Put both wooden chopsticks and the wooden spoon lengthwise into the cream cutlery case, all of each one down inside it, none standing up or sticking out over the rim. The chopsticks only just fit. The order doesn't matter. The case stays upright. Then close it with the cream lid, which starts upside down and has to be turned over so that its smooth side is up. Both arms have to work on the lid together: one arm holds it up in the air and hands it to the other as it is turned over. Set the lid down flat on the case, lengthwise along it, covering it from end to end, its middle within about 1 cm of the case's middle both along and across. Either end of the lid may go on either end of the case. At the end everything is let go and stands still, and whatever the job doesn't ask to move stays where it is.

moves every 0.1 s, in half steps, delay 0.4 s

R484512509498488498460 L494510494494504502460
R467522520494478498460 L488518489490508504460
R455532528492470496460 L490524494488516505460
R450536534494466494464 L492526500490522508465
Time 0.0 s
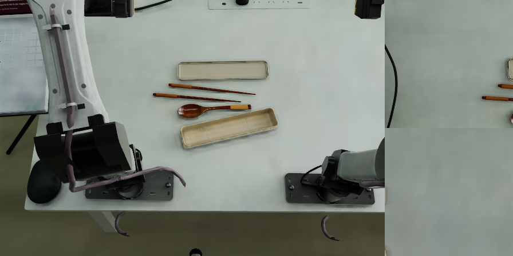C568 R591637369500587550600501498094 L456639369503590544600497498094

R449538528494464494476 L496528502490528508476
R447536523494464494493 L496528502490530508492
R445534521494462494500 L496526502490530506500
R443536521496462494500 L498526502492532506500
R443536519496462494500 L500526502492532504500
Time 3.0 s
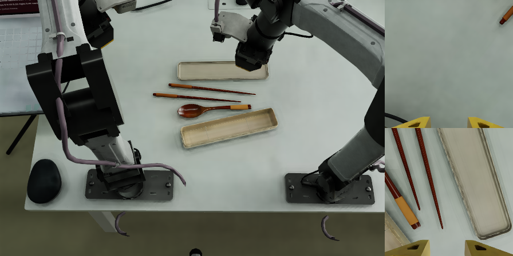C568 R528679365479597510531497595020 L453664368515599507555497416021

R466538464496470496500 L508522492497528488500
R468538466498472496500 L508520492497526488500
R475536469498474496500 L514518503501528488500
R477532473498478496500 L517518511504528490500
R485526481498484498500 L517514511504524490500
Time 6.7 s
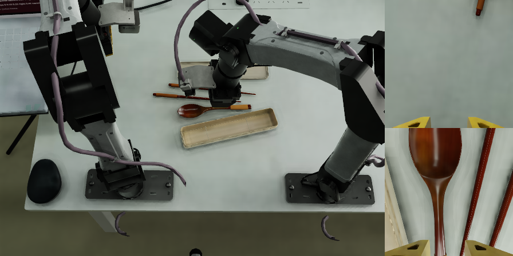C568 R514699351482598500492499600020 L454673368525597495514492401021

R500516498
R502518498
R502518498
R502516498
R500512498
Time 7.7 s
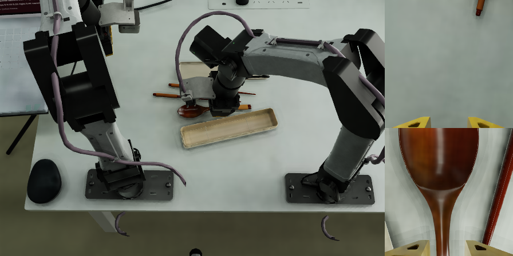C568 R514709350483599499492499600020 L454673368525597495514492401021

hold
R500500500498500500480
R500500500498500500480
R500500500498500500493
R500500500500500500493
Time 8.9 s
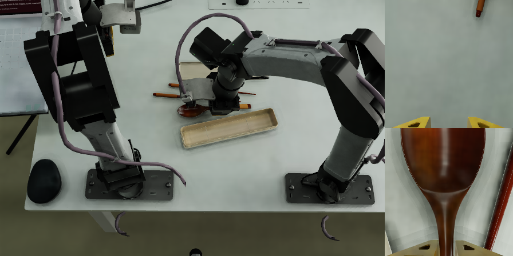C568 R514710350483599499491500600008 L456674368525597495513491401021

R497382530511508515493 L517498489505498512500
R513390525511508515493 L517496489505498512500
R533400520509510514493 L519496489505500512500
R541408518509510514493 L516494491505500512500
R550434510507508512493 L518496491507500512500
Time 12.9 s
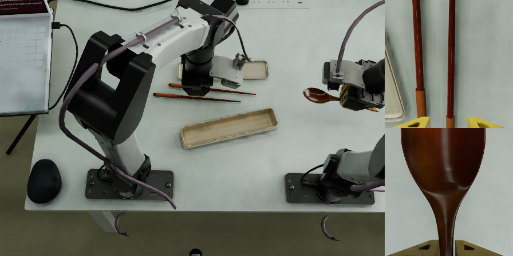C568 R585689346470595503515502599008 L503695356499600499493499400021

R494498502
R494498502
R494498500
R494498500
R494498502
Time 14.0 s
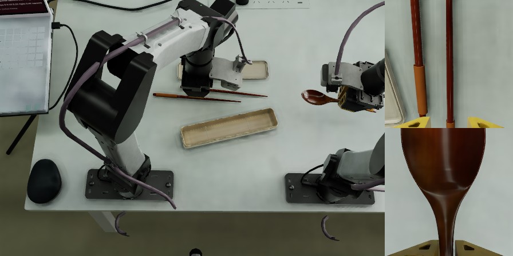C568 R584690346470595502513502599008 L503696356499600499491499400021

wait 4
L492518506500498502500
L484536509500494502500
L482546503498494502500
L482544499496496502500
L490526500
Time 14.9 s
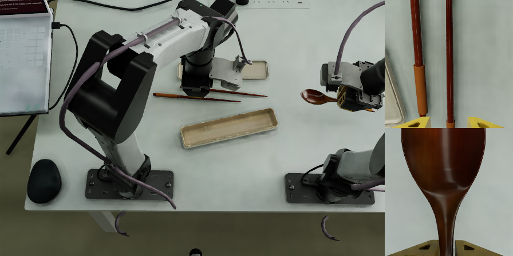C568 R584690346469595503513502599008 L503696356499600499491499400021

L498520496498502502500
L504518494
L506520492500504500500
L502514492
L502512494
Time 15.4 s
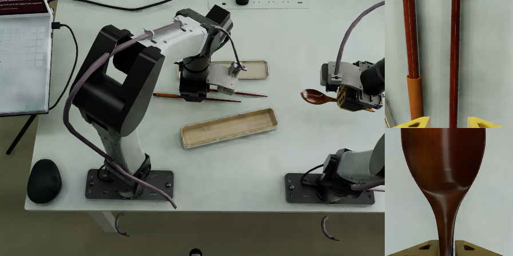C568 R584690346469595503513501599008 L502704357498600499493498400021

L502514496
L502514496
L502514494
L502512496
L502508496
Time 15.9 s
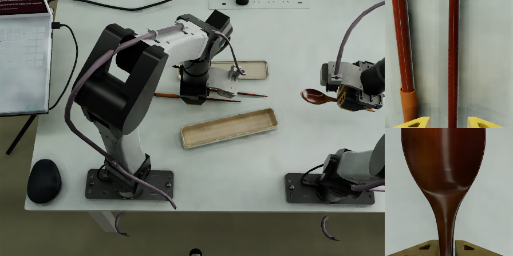C568 R584690346469595503513501599008 L502708357499600499492499400021

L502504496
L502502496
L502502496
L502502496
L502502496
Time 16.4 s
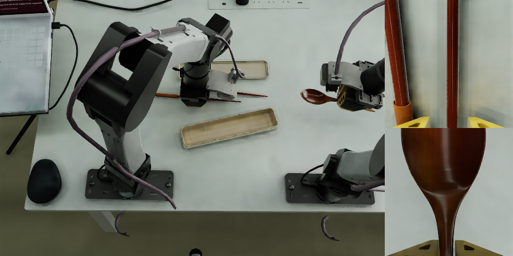C568 R584690346469595503513501599008 L502710356498600499492499400021

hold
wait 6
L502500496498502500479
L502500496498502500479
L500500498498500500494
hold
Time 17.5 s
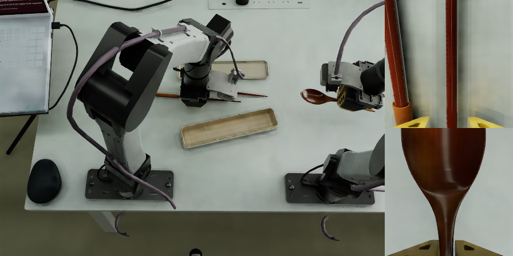C568 R584690346469595503513501599008 L502710356498600499491499400021

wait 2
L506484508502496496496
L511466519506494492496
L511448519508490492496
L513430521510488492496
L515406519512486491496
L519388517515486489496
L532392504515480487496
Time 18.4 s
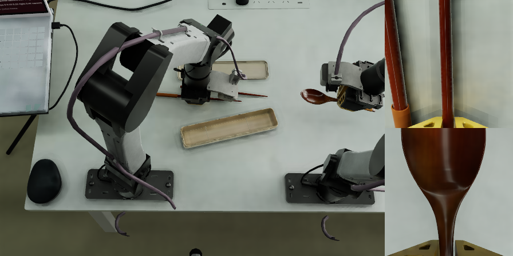C568 R584690346469595503513501599008 L502710356498600499491499400005

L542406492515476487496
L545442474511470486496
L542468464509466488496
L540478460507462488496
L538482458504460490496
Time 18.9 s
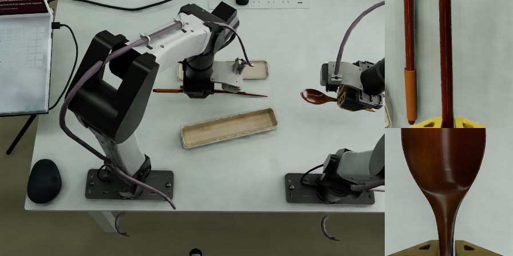C568 R584690346469595503513501599008 L504697354498600498499498400005

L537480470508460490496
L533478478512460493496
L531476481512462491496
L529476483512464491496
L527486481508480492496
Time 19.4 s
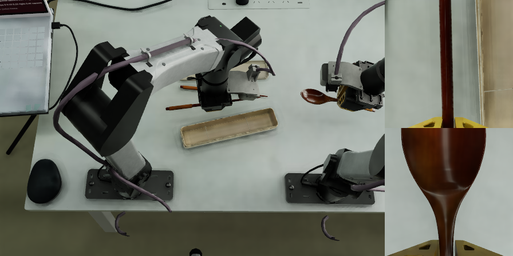C568 R584690346469595503513501599008 L513695344501600499515499401005

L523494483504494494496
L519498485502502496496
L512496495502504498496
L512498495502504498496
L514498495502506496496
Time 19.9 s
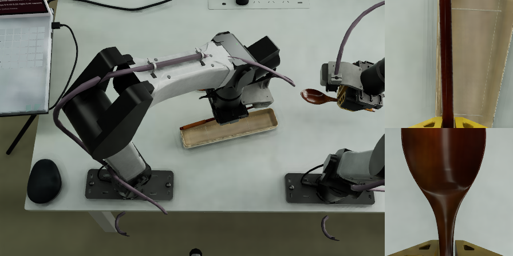C568 R584690346469595503513501599008 L520695337503600500529499404005

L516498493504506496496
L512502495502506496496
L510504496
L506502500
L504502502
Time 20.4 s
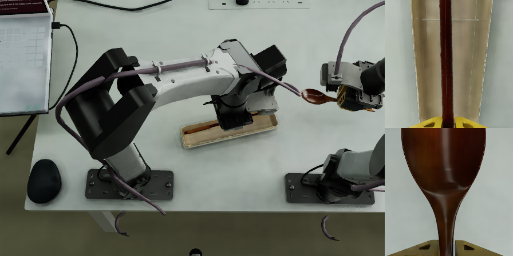C568 R584690346469595503513501599008 L522696334504600500525499403005

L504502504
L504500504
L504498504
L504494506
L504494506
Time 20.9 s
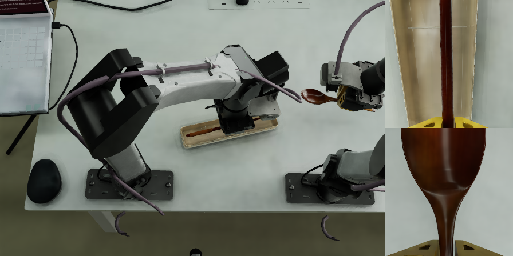C568 R584690346469595503513501599008 L523698333505600500523499403005

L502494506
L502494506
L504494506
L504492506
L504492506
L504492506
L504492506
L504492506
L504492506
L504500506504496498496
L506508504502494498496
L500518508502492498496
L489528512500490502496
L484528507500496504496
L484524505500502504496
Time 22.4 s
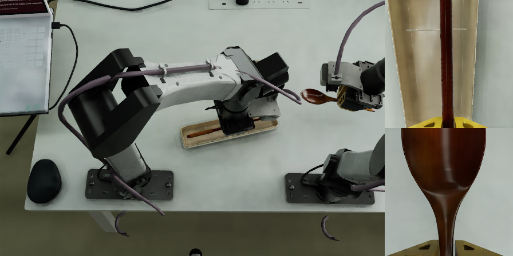C568 R584690346469595503513501599008 L524699333506600501524499403005

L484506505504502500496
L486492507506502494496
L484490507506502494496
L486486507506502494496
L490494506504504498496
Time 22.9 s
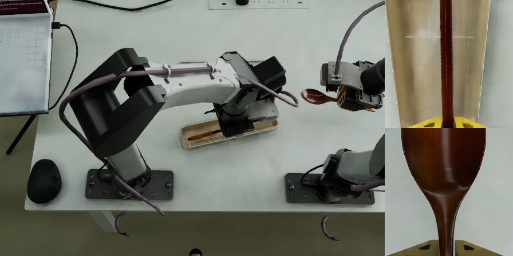C568 R584690346469595503513501599008 L524703333507600501526499403005

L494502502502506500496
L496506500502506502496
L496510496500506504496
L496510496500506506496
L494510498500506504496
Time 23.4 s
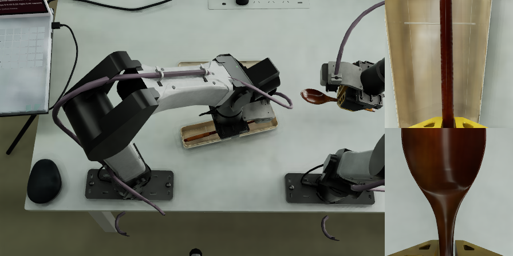C568 R584690346469595503513501599008 L522703333508600502526500403005

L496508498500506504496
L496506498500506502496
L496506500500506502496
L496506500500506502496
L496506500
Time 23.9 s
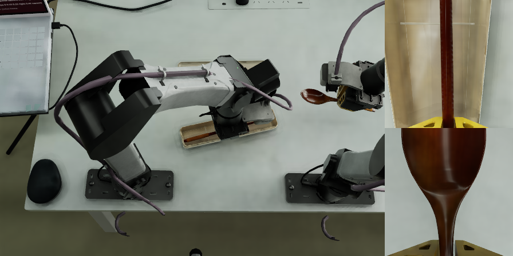C568 R584690346469595503513501599008 L522704332507600501525500403005

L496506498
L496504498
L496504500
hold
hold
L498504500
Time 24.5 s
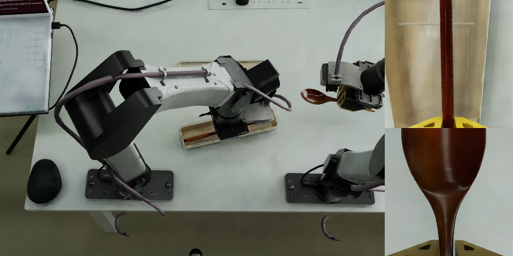C568 R584690346469595503513501599008 L522705332507600501524500403005

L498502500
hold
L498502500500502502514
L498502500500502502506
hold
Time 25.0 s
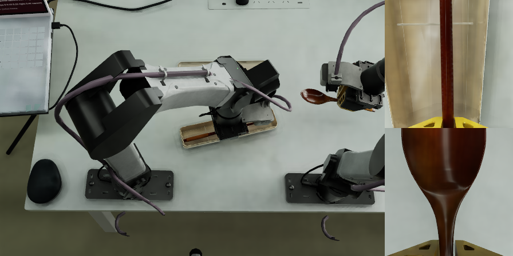C568 R584690346469595503513501599008 L521705332506600501523500403005

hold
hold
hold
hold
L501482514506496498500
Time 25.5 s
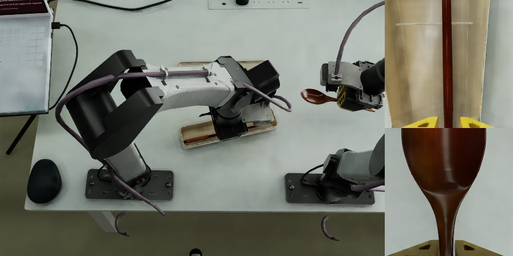C568 R584690346469595503513501599008 L521705332506600501523499403011

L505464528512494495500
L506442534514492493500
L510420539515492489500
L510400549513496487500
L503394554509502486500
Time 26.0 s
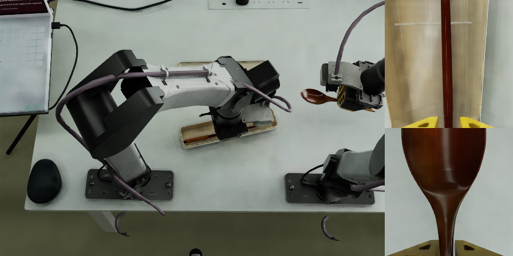C568 R584690346469595503513501599008 L521705332506600501522499403011

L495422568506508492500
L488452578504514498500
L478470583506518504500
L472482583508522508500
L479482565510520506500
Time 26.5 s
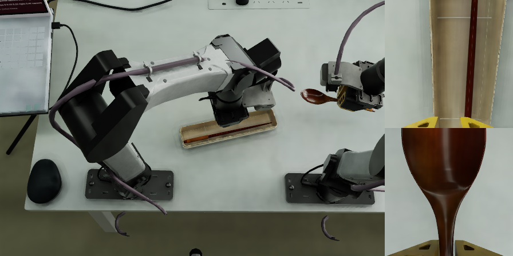C568 R584690346469595503513501599008 L520693338506600503524501403011

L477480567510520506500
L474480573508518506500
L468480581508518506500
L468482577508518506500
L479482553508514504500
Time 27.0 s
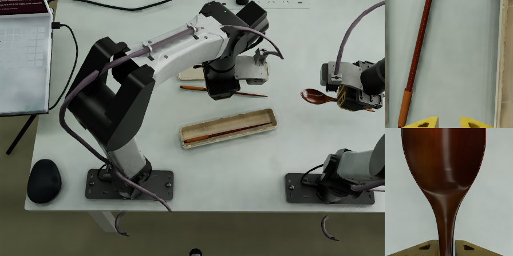C568 R584690346469595503513501599008 L516689352504600504516503401011

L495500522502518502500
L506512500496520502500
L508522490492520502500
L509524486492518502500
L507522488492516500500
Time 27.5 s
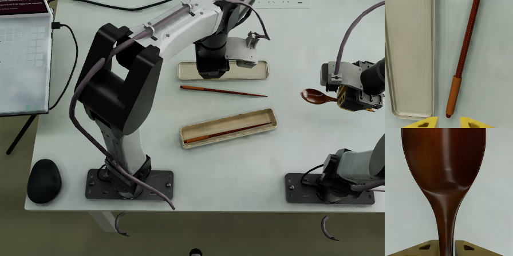C568 R584690346469595503513501599008 L511688364501600505507505400011

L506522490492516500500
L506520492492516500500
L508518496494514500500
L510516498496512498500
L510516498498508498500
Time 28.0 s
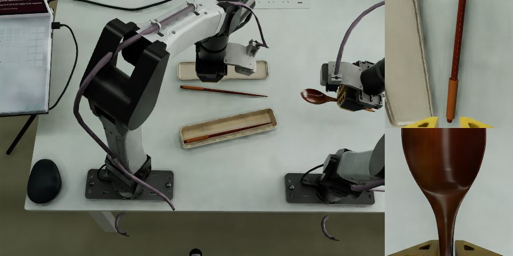C568 R584690346469595503513501599008 L510692363498600501496501400011

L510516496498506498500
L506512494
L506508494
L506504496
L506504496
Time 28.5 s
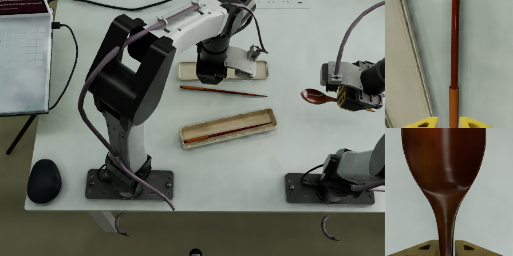C568 R584690346469595503513501599008 L511695363497600500489499401011

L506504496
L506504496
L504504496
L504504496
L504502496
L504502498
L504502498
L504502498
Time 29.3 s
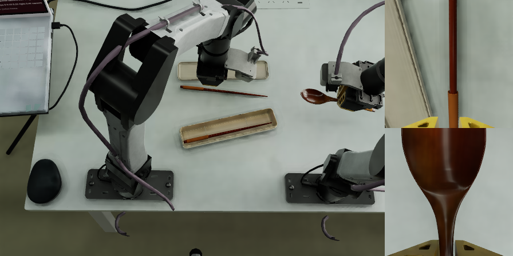C568 R584690346469595503513501599008 L511696363497600499488499401011

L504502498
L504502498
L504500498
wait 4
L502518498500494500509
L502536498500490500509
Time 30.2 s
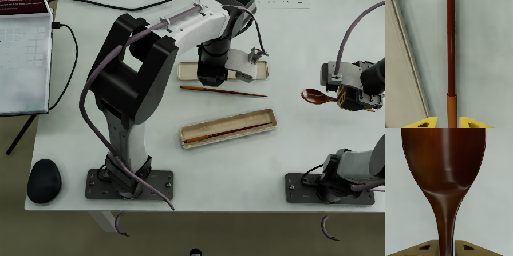C568 R584690346469595503513501599008 L511696362498600499487498401011

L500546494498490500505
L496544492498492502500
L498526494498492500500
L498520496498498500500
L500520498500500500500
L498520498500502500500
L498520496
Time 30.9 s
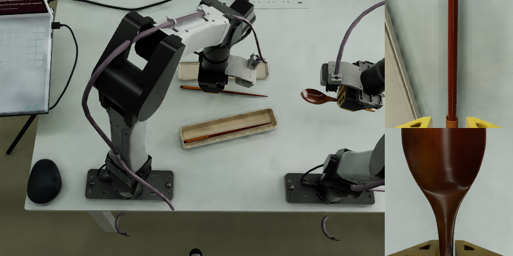C568 R584690346469595503513501599008 L512703362498600499489499401019

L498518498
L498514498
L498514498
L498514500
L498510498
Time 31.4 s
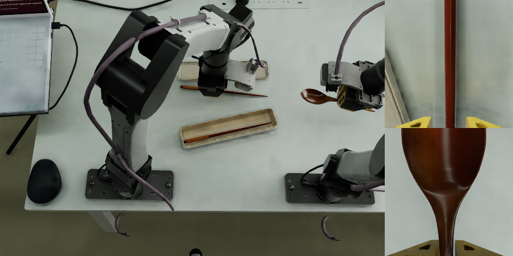C568 R584690346469595503513501599008 L512707362499600499489499401019

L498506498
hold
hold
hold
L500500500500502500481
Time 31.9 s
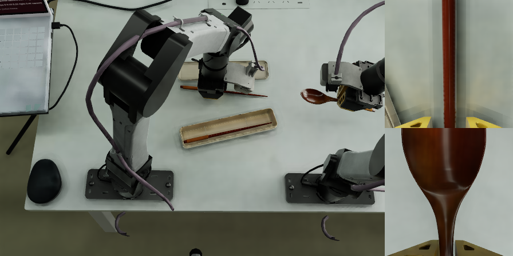C568 R584690346469595503513501599008 L512710362499600499488499401019

L500500500500502502481
L500500500500502500495
L500500500500500500495
L500500500500500500495
L506482508504496498495
L513462517508494494495
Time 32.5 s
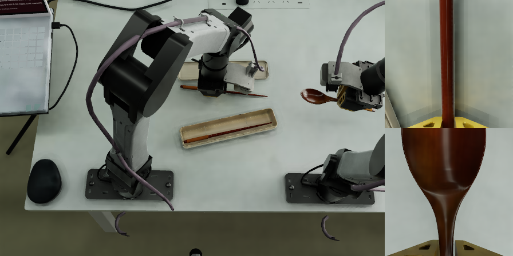C568 R584690346469595503513501599008 L512710362499600499488498401006

L513440519510490492495
L515418521512486491495
L511396513515482489495
L512378507515480487495
L507398478511472488495
L502426454506466490495
L500454462504472492495
L502470460504468490495
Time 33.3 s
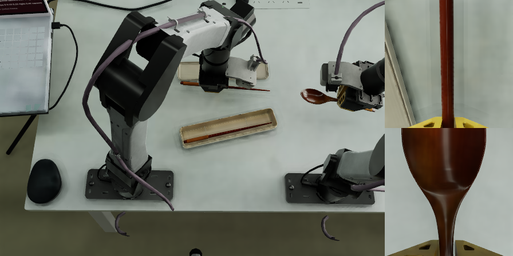C568 R584690346469595503513501599008 L512702361499600499492499400006

L508476458507462486495
L510474448507458484495
L512470449507454482495
L508474450505454482495
L508478454503456482495
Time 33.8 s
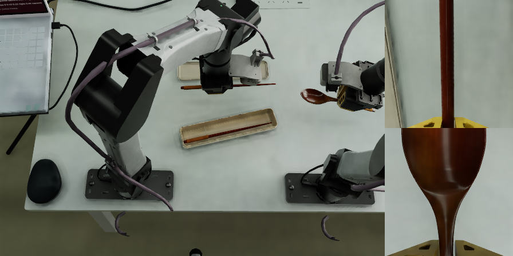C568 R584690346469595503513501599008 L513693354502600501505501400006

L504498460498472492495
L502512468496488500495
L499520474496498504495
L499514486
L501514486498500504495
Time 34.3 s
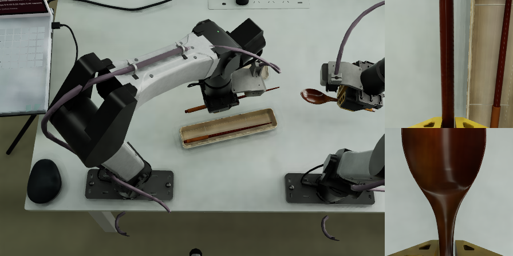C568 R584690346469595503513501599008 L516691343509599504525502403006

L501512486498502504495
L499512484
L498508490
L498508492500500500495
L500510494
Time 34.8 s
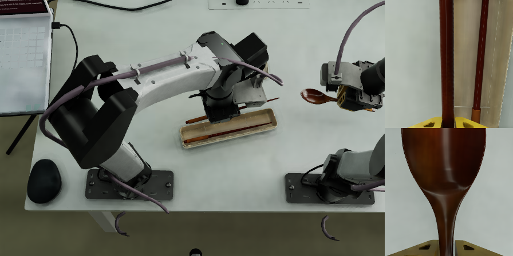C568 R584690346469595503513501599008 L516694338507600501524500403006

L498510494
L498510496
L498508498
L500504500
hold
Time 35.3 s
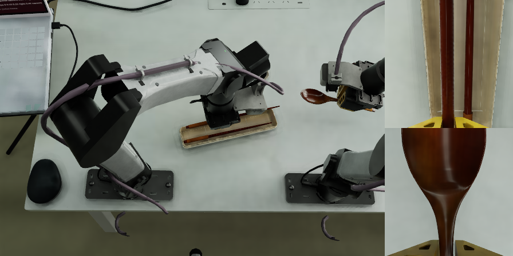C568 R584690346469595503513501599008 L516697335506600500522499402006

hold
hold
hold
L498508500500494500495
L498516500500490500495
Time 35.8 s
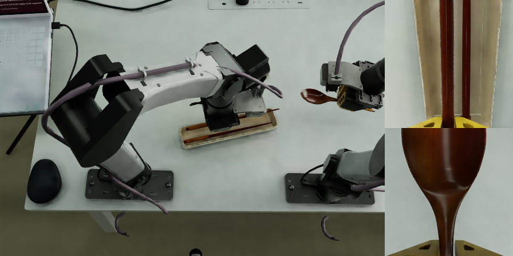C568 R584690346469595503513501599008 L516699335506600500521499402006

L494522504500490500495
L490526510500490500495
L488524507500496502495
L488518503500502502495
L488502505502502498495
L488490509506502494495
